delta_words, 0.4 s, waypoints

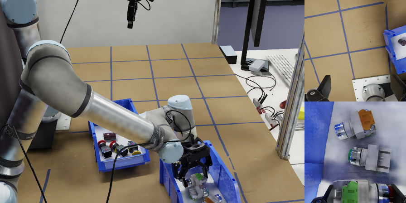R 155 938 965, 22 94 -25, -91 10 -40, 83. L -91 555 1526, -11 99 3, -6 2 -100, 88. Camera 990, 0 53 85, 100 0 0

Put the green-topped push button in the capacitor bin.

R down 4 near 1 tipaway 0 close 41 L right 0
